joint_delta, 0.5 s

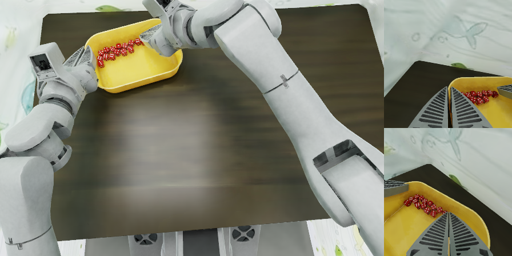R joints -32 -3 -37 -78 6 -60 28, 650 143 42, 42 56 -71, 79 -62 -2, 0. L joints 81 4 -9 -126 -23 56 11, 600 291 53, 85 4 -52, 14 -98 15, 5. Camera 228 38 640, 26 -3 -97, -2 -100 3

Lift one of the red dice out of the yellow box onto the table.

R492502494525495536492500 L500500500500500500500496
